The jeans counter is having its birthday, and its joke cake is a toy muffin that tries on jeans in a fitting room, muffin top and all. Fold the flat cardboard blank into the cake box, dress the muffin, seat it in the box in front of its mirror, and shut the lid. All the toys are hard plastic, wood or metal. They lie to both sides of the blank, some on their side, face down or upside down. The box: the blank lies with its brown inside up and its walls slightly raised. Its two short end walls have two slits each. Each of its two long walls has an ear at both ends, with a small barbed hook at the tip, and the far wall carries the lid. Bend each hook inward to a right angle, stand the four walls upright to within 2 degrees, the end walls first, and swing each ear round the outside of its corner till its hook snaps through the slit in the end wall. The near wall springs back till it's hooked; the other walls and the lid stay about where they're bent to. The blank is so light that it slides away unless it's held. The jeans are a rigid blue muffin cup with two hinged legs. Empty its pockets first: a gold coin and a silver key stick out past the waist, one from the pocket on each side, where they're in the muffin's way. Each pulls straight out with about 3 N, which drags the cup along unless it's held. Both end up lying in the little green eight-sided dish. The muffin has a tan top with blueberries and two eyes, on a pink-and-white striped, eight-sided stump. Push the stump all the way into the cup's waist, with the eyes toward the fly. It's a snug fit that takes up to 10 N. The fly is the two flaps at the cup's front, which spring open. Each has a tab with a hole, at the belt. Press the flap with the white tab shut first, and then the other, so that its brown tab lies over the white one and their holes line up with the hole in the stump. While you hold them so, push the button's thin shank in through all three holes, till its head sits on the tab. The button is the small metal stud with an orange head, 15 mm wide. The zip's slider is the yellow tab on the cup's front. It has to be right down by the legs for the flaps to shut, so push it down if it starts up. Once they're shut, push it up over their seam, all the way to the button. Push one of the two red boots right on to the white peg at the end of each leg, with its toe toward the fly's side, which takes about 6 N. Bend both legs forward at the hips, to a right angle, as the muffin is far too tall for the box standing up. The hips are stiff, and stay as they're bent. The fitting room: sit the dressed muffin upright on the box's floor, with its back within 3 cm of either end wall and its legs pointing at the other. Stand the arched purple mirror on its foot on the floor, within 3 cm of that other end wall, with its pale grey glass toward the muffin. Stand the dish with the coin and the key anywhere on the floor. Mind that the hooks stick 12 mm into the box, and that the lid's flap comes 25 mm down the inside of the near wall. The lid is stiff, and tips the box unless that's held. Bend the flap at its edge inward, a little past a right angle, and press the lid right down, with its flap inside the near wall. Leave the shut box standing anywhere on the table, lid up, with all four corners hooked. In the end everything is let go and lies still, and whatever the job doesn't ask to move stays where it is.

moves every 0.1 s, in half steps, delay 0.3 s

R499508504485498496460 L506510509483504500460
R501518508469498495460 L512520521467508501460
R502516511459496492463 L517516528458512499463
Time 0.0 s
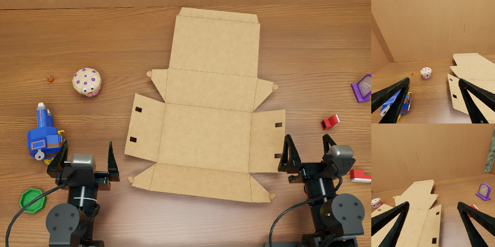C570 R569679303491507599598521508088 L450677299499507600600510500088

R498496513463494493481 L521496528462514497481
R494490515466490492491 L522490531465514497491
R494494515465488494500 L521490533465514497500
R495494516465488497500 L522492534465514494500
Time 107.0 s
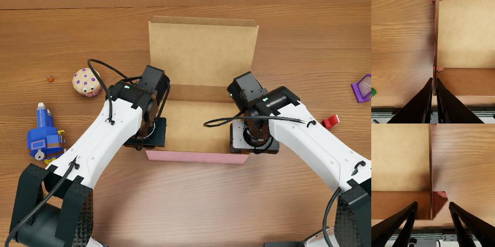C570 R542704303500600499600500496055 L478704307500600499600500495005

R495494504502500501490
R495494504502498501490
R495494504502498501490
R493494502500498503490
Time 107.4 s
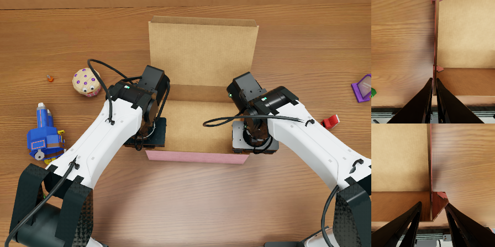C570 R542704303501600498600499496039 L478704307500600499600500495005

R493494502500498503490
R492494501500498503490
R490494503502498504490
R490494503502500504491
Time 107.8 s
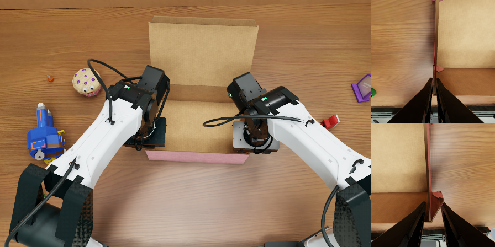C570 R542704304502600499600498495024 L478704307500600499600500495005

R494496501500500503493
R496496502500500503495
R499496502500500503495
hold
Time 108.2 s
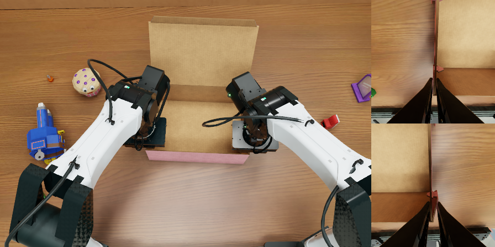C570 R542704304501600499600499496010 L479704307501600499600499495005

hold
R502498501500500500540 L499500502502500501540
R502498501500500500540 L499500502502500501540
R502500501500500500528 L497500500502500501540
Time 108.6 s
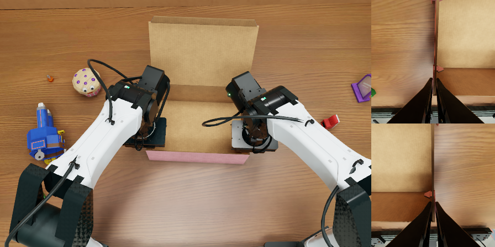C570 R541704304500600499600500496005 L479704307501600499600499495005

R503502500500500500507 L498500499502500501540
R504502498 L498500499500500500531
R504502498 L498500499500500500512
R504502498
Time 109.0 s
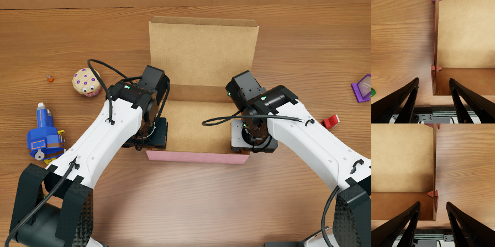C570 R541703304500600500600500496048 L479704307501600499600499495064

R504502498
R504502498
R502502497
R502482497 L500478500
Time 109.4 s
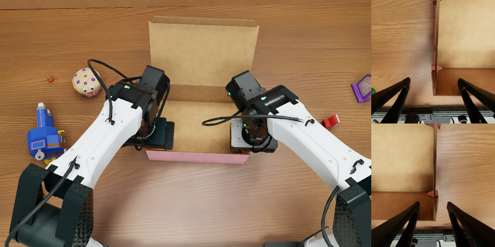C570 R541703304500600500600500496050 L478704306500600499600500495085

R502462497 L500458500
R499442504 L502440507
R492428514508500503500 L507424520511500496500
R516440515511498506500 L481434508512496497500
R542456511511498508500 L454450495512490497500
R562468507510496510500 L430462483510488497500
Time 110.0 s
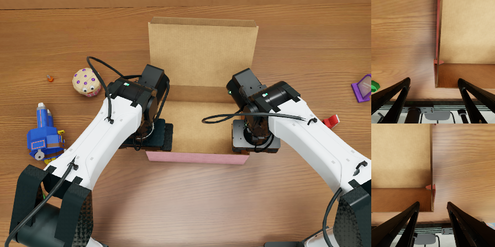C570 R541699302501600496600499497050 L478700304499600494600501495085

R548482499505494506500 L443478483504492498500
R549490491502492504500 L445486477503492500500
R554492488501492506500 L439488472503488500500
R568488489502494507500 L423484465503484500500
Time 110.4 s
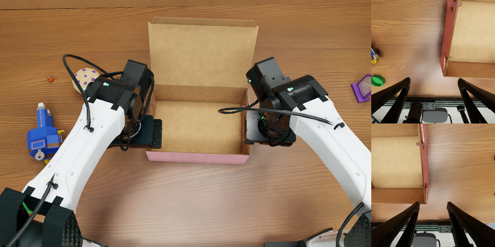C570 R548691305497600503600503495050 L471694303500600499600500501085

R546490489504494505500 L445484477503490500500
R544492491504492505500 L445490477503488500500
R551492488504494505500 L438494473501484498500
R566488489506496505500 L423494465501478498500
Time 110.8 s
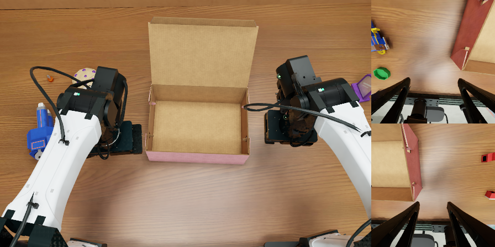C570 R558688305494600506600506496050 L460692298500600499600500510085

R544492488505494504500 L448492476503486500500
R544492488505494504500 L449496475501486498500
R553492489505494504500 L439500472501480498500
R566488489508498503500 L428502466501474498500
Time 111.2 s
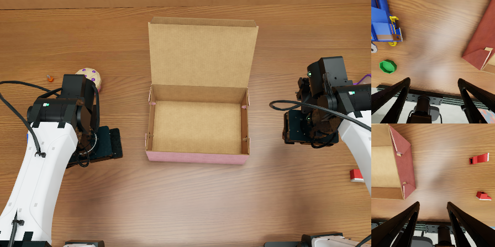C570 R567686305493599510600508496050 L450692294500600499598500521085

R567486490509496502500 L428504466503474500500
R570484490510494500500 L428506466503472500500
R563486492509492502500 L434506471501476498500
R564480495513490500500 L433510473503474500500
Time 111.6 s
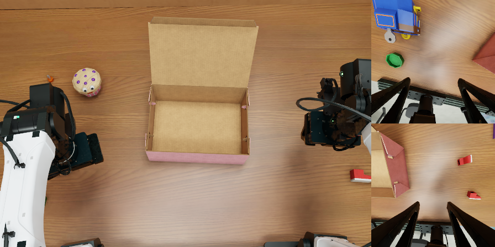C570 R577683304492599514600509495050 L439693289501600498593500536085

R567474500516490499500 L428512473504474501500
R562472504517490498500 L434514475503476500500
R562468507516490495500 L435522477503478500500
R562470507518488493500 L437536478501480498500
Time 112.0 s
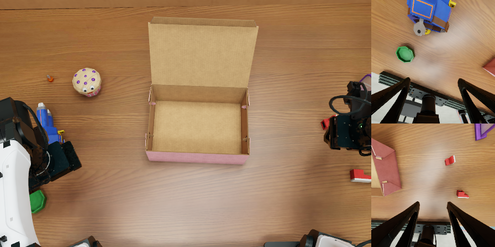C570 R589682302492598517599509495050 L427695283502600497585500552085

R564470508516488492500 L439544475500482497500
R543478509512490494500 L460532483500490497500
R536482512511490496500 L468528486500494497500
R533488512510490497500 L472528491501496498500
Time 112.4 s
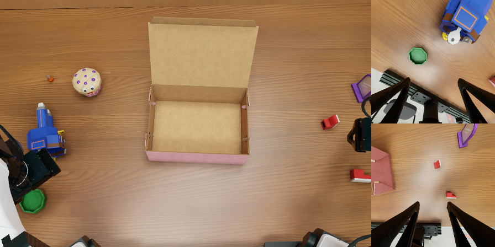C570 R601679301495597524600506496050 L416699279502600499576500565085

R538488513508492496500 L470532490500494497500
R532488514507492498500 L477528490
R528490513507494498500 L480522493501496498500
R522490511507496498500 L484518495
